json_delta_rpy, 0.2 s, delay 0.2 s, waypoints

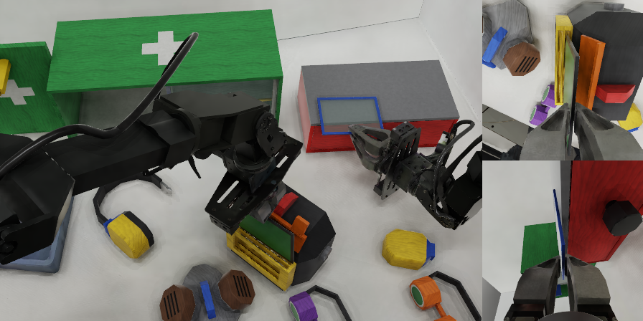R 425 -178 95, 84 53 -12, -16 2 -99, 4. L 231 3 178, -7 -12 -99, 72 -69 3, 3. Camera -104 59 826, 55 -4 -83, -7 -100 0

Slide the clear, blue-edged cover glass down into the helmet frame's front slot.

{"right": {"position": {"x": -0.1, "y": 0.0, "z": -0.1}, "rotation": {"roll": -0.1, "pitch": 0.2, "yaw": 0.0}, "grip": 0.00}, "left": {"position": {"x": 3.2, "y": 3.2, "z": -6.5}, "rotation": {"roll": -0.1, "pitch": -1.5, "yaw": -0.2}, "grip": 0.00}}
